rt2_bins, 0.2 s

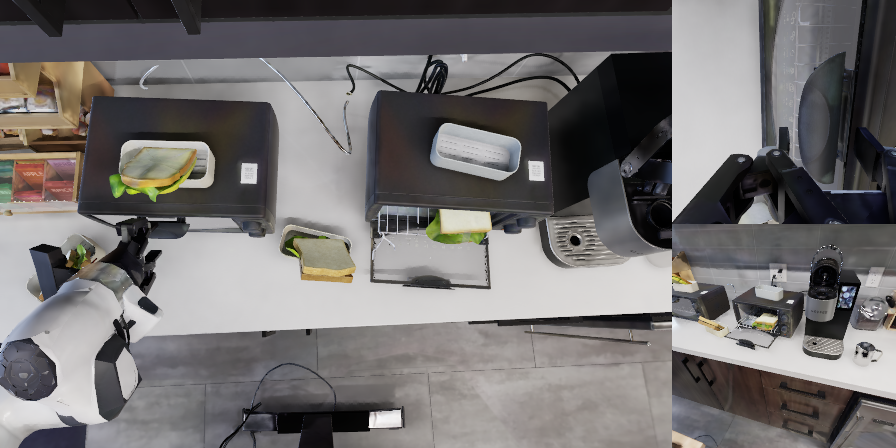R 586 321 198, 57 -2 -82, 82 -2 57, 53. Camera 452 9 963, 21 -3 -98, 0 -100 3

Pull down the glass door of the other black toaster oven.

0 132 128 120 128 128 128 103
